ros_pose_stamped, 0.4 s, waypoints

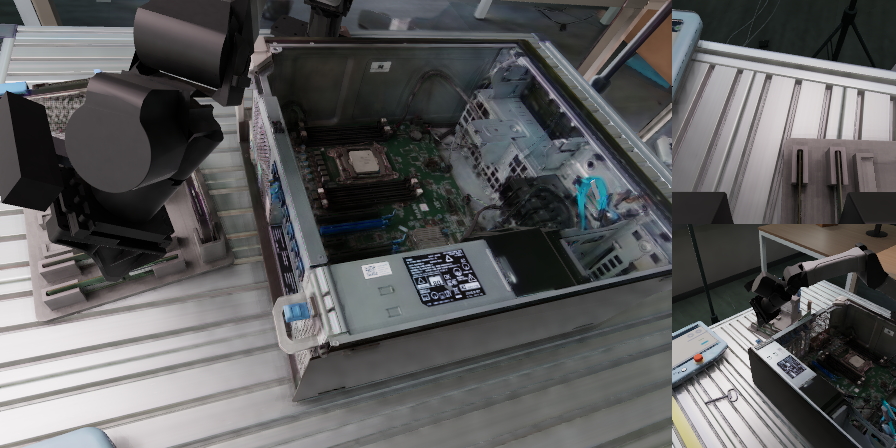R 602 -22 69, 53 -45 -72, -68 -74 -3, 21. Camera 751 198 476, -60 -5 -80, -32 93 18
pose: {position: {x: 0.6018, y: -0.0223, z: 0.0691}, orientation: {x: 0.861, y: -0.343, z: 0.355, w: 0.122}}
gripper: {position: 0.0207}

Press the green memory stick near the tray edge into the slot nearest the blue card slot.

pose: {position: {x: 0.6024, y: -0.0324, z: 0.0660}, orientation: {x: 0.852, y: -0.356, z: 0.360, w: 0.135}}
gripper: {position: 0.0217}
